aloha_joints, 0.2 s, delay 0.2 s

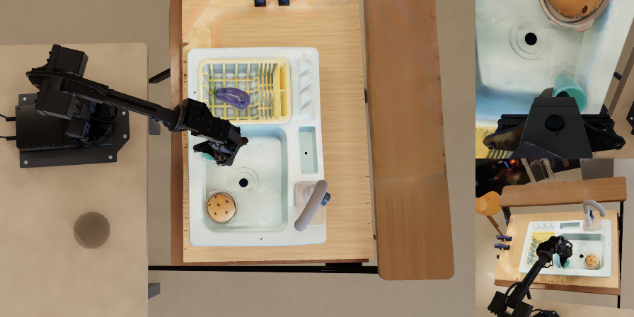R joints -18 -3 25 0 66 67, 261 -88 70, -1 -1 -100, -100 -7 1, 7. Camera 274 -295 1229, 2 16 -99, 100 -8 0
[-0.315, -0.051, 0.431, -0.004, 1.153, 1.178, 0.13]

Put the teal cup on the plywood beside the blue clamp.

[0.049, -0.319, 0.467, -0.285, 1.131, 1.367, 0.00]
